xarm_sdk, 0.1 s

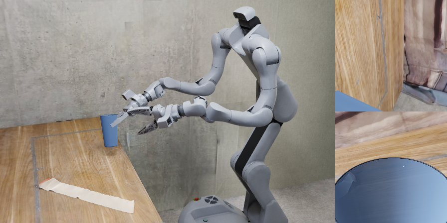R 718 -112 170, 86 26 -43, 14 -95 -28, 93. L 629 88 246, 80 -50 -32, 37 0 93, 119. Base. Camera 987 1728 912, -29 -89 -34, -95 31 0
right.set_servo_cartesian([717.9, -112.2, 169.7, -146.7, -58.8, -20.6])
right.set_gripper_position(659)
left.set_servo_cartesian([628.9, 87.9, 246.0, 109.2, 10.7, 61.7])
left.set_gripper_position(844)
base.move(0.0, 0.0, 0.0)

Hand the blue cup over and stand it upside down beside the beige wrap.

right.set_servo_cartesian([719.7, -94.5, 180.1, -133.6, -54.0, -33.0])
right.set_gripper_position(619)
left.set_servo_cartesian([628.9, 87.9, 246.1, 109.2, 10.6, 61.7])
